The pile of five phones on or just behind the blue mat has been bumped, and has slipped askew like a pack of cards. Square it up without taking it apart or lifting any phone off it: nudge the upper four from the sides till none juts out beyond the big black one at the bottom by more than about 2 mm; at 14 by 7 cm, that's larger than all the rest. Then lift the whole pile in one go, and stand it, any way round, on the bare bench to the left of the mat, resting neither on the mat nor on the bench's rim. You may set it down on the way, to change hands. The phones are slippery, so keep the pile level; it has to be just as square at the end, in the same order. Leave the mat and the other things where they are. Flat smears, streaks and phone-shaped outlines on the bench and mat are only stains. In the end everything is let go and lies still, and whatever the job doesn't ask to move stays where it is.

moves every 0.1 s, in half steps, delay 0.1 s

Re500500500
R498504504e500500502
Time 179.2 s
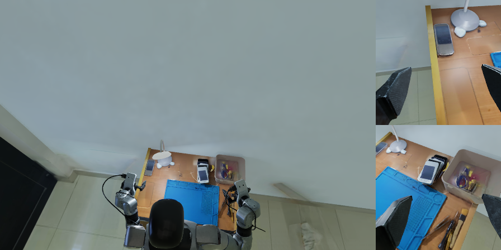C555 R557753337467559574593505537083e562750273 L437780354522561576597497474082e443771287

R497506508e498502502
R493510513500498498500e498502504
R490512519e497504506
R488514523502498498500e497506508
R485518528504498498500e495506509
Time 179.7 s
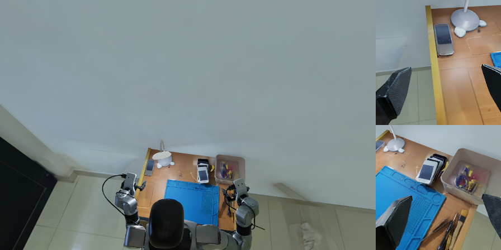C555 R557756339469560574593503537083e562751274 L437780354522561576597497474082e443771287

R481520530504498496500e495506509
R477520532504498496500e495506511
R475520535506498497500e495506513
R472520537506500499500e493508513
R468520539506500499500e493508515
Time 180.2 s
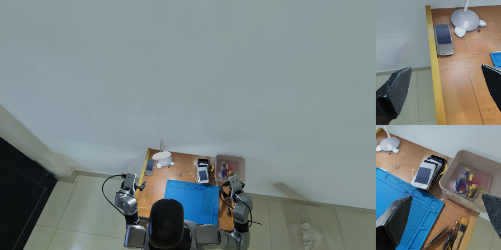C555 R553761346472559575593500536083e560752276 L437780354522561576597497474082e443771287

R464520540506500499500e494508517
R460520540506502501500e493508515
R458520538508502501500e491508515
R455518537508504503500e491508515
R455518535506506503500e491508515
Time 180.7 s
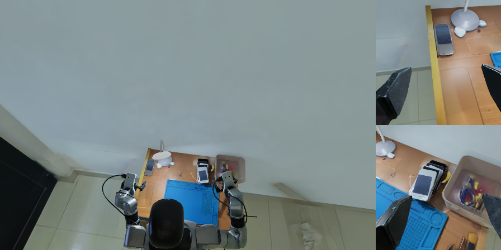C555 R546767354475557578595497532083e559754279 L437780354522561576597497474082e443771287

R453516533505508506500e492506519
R453518529505508508500e490508517
R452520525503510508500e490508517
R454518521501512506500e490508517
R455518517499512506500e490506519
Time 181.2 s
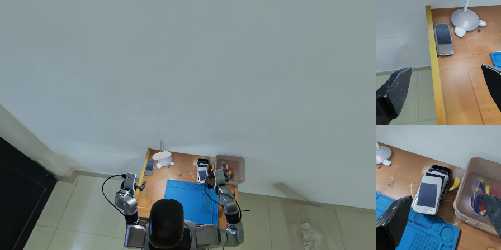C555 R538772360481556581597499523083e557755282 L437780354522561576597497474082e443771287

R459520510497512506500e490506517
R463522508495514507500e489506515
R464522504494514505500e489506515
R466522499492514505500e489504515
R467522495492514503500e491504515
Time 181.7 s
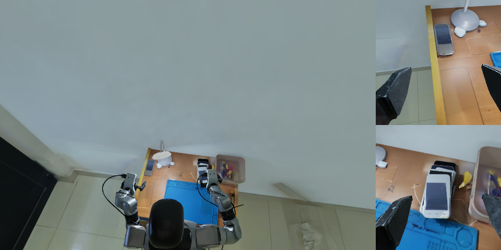C555 R532779361490560579599501512083e555757286 L437780354522561576597497474082e443771287

R471522493490514503500e491504515
R473520491490512503500e491504515
R477518490490512501500e491504513
R479516490490510501500e491502513
R481514490490508501500e493502513
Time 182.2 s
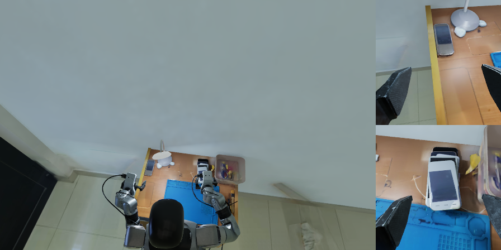C555 R529785358500567574600500500083e553757288 L437780354522561576597497474082e443771287

R483510490492508501500e493502511
R485506491494506501500e495502509
R485502495496504500500e495502507
R488498499e497500506
R488494503e496500504
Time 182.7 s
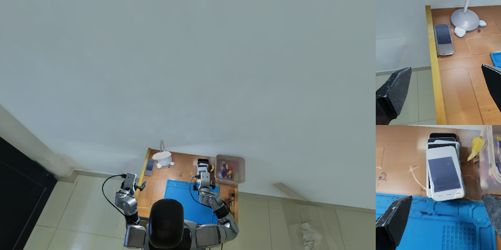C555 R528788356505572570600498495083e553758289 L437780354522561576597497474082e443771287

R490492505
R492490505
R490490505
R490490505
R492490505
R494492503
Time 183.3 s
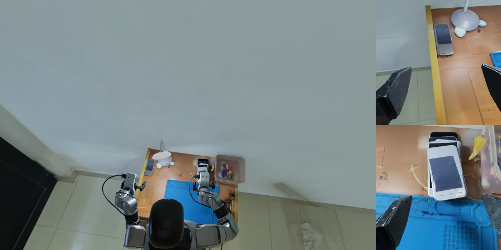C555 R527788356504572570600498495083e552758289 L437780354522561576597497474082e443771287

R496494502
R498496502
hold
hold
hold
R502502498496500500460
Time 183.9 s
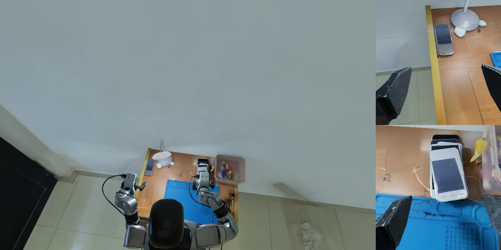C555 R527787356504571570600499496083e552758290 L437780354522561576597497474082e443771287

R502506496492500501460
R503514490482500500460
R508522483474500499476
R510526479470500501488
R510528477468500501500
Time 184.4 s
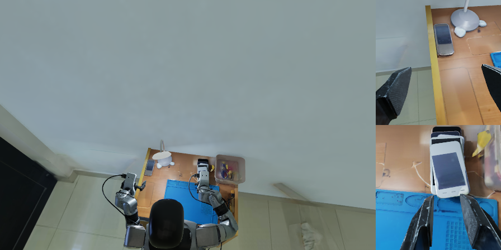C555 R526789354502579561600500496027e552757292 L437780354522561576597497474082e443771287

R512534481472502499500
R508540483478502498500
R509552489486500497500
R503560494492498499500
R507550509
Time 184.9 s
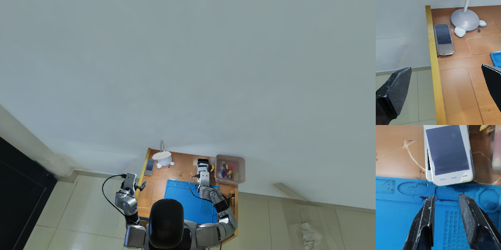C555 R527797352502586550600500496026e551756295 L437780354522561576597497474082e443771287

R508538521
R508522537
R509514545
R510510541
R512510535
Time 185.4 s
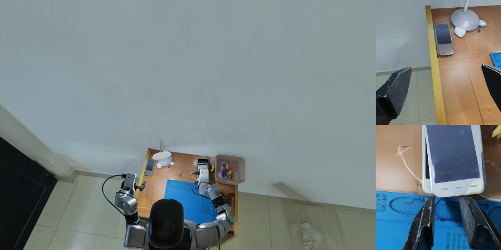C555 R528801360502587550600500496026e548756300 L437780354522561576597497474082e443771287

R509508529
R509506525
R508506515
R507506505
R504496498
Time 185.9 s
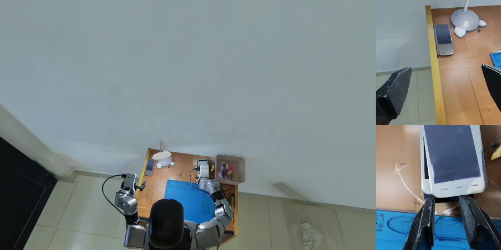C555 R528802365502587550600500495026e547754304 L437780354522561576597497474082e443771287

R503486494
R503464490
R503446488
R504450496
R500460504
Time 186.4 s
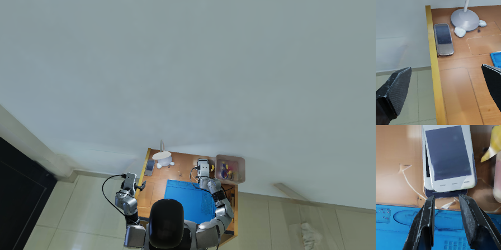C555 R528795363503587549600499495026e548753305 L437780354522561576597497474082e443771287

R502480518500500500540
R503492526500500500540
R507502525498502498540
R506506520498500496523
R505506514498500498511
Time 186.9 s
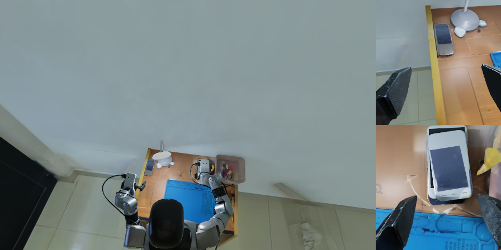C555 R528792368502587549600500496079e547750308 L437780354522561576597497474082e443771287

R505506514
R503504514
R504504516
R504504516
R503504512
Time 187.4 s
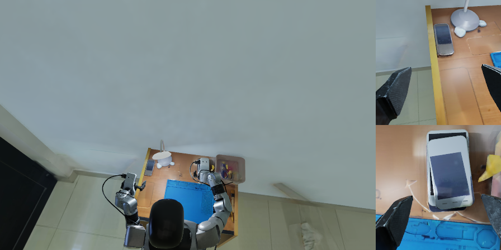C555 R528792371502587549600500496081e546749310 L437780354522561576597497474082e443771287

R505502506
R504500504
R502498504
R504498504
R504498504
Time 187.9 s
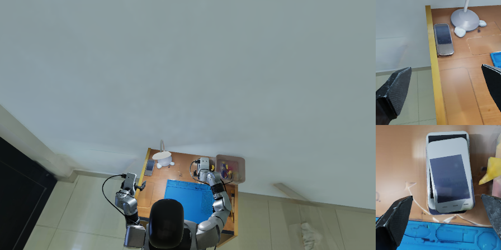C555 R528793371502587549600500495081e545748311 L437780354522561576597497474082e443771287

hold
hold
hold
hold
R506508497
R508516497
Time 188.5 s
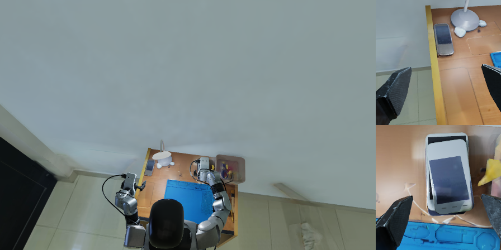C555 R528793372502587549600500496081e545748311 L437780354522561576597497474082e443771287

R506532497
R504542496
R502534496
R498530496
R498528496
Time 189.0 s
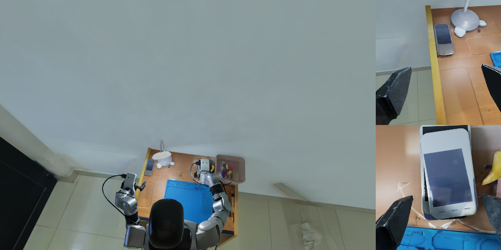C555 R529799372503587549600499496081e544749310 L437780354522561576597497474082e443771287

R498524496
R498518496
R498516496
R498512496500500500480
R498510496500500500480
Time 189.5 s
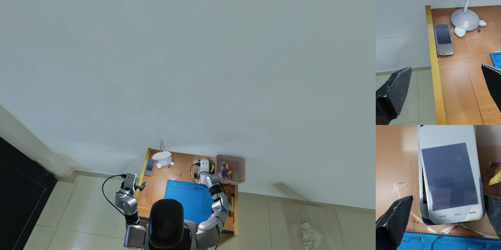C555 R529802372503587549600499495073e544750310 L437780354522561576597497474082e443771287

R498506496498500500488
R498506496
R498506496
R498506496
R498506498498500500506
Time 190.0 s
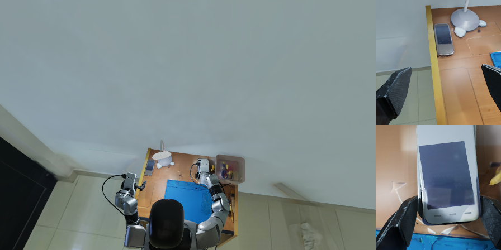C555 R529802372503587550600499495065e543750310 L437780354522561576597497474082e443771287

R498506500
R498506500
R500506502
R500504500
R500504498
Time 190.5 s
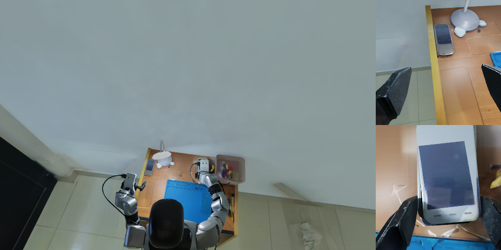C555 R529802373503587549600499495065e543750311 L437780354522561576597497474082e443771287

R500504496500500500517
R500504496500500500517
R498502498500500500511
R496496504
R498496504
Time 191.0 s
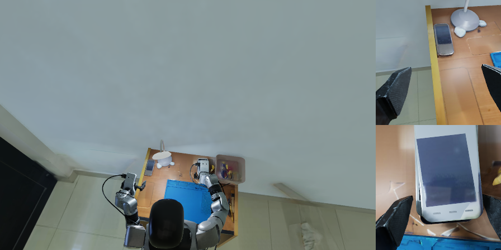C555 R529803372503587548600499495081e543750311 L437780354522561576597497474082e443771287

R500496504
hold
R500504500
R500508498
R500510496
R501514492
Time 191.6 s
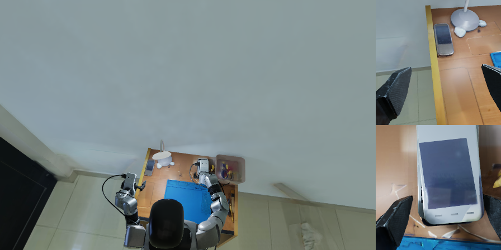C555 R528803372503587550600499495081e543750311 L437780354522561576597497474082e443771287

R501516492
R499512494498500500480
R502508496498500500480
R502506496498500500488
R500506496498500502490
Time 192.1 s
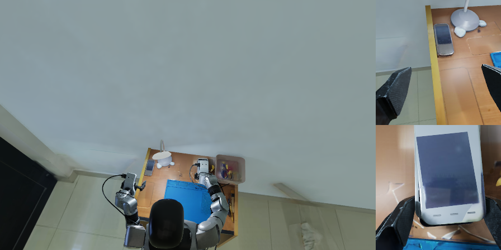C555 R529804372504587550600499495071e542751310 L437780354522561576597497474082e443771287

R499506494498500502490
R500506496498500502490
R500506496
R500506496
R499506494
R499506494
R499506494
R499506494
R499506494
R502506496
R499506494
R499506494
R499506494
R499506494
R499506494
R498504496
R494504497
R490504499
R484502500
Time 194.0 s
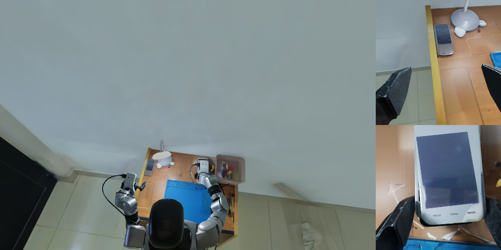C555 R529804372504587550600499495071e542751311 L437780354522561576597497474082e443771287

R484502500
R482502498
R478502496
R478502496
R480502496
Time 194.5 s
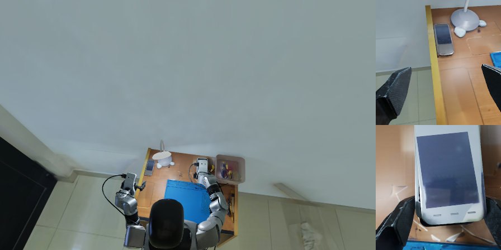C555 R527804373505586550600498494071e541751311 L437780354522561576597497474082e443771287

R481502496
R481502496
R483502496
R485502495
R485502495
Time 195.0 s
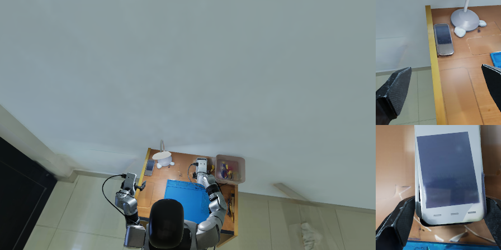C555 R526804373505586550600498494071e540751311 L437780354522561576597497474082e443771287

R485502495
R487502495
R490502497
R492502497
R494500499
R496500498
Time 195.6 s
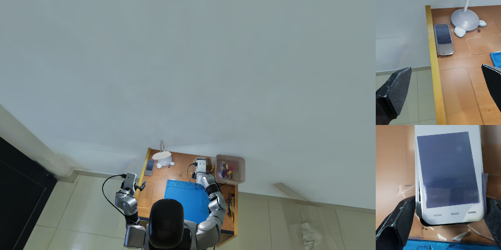C555 R525804373504587550600498494071e540751311 L437780354522561576597497474082e443771287

hold
hold
hold
R498500500500498500514
R500500500500500500511
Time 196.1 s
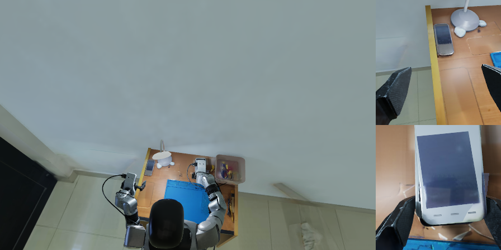C555 R524805372502587549600500496074e540751311 L437780354522561576597497474082e443771287

R504500502502502498508
R515496507504504496500
R515494509504504496500
R513492509504502496500
R512488517
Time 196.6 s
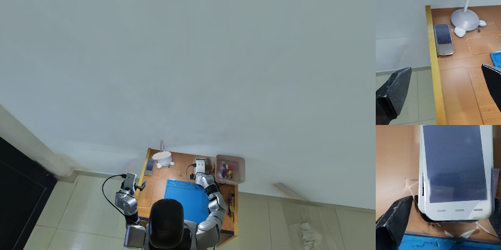C555 R523805371501588548600501496081e539751312 L437780354522561576597497474082e443771287

R511484525
R512490539508502497500
R509498547510502497500
R509502553514502497500
R510504555516500496500
